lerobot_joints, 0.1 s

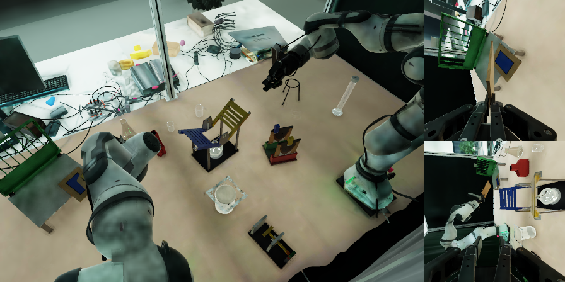R joints -13 -3 16 -128 73 93 -34, 449 -238 398, -16 95 -28, 0 -28 -96, 35. L joints 9 -28 -29 -153 48 132 -24, 447 526 294, 39 63 -67, -27 -62 -74, 5. Camera -189 381 1154, 52 -29 -80, -49 -87 0
{"right_j1.pos": -12.7, "right_j2.pos": -3.3, "right_j3.pos": 16.1, "right_j4.pos": -128.3, "right_j5.pos": 73.4, "right_j6.pos": 92.8, "right_j7.pos": -33.5, "right_grip.pos": 40, "left_j1.pos": 8.9, "left_j2.pos": -27.8, "left_j3.pos": -29.2, "left_j4.pos": -153.5, "left_j5.pos": 48.0, "left_j6.pos": 132.2, "left_j7.pos": -23.5, "left_grip.pos": 6}

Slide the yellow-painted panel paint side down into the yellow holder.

{"right_j1.pos": -11.7, "right_j2.pos": 2.8, "right_j3.pos": 16.3, "right_j4.pos": -125.6, "right_j5.pos": 79.0, "right_j6.pos": 88.5, "right_j7.pos": -38.6, "right_grip.pos": 41, "left_j1.pos": 4.2, "left_j2.pos": -26.4, "left_j3.pos": -25.1, "left_j4.pos": -146.6, "left_j5.pos": 34.8, "left_j6.pos": 126.4, "left_j7.pos": -11.2, "left_grip.pos": 0}
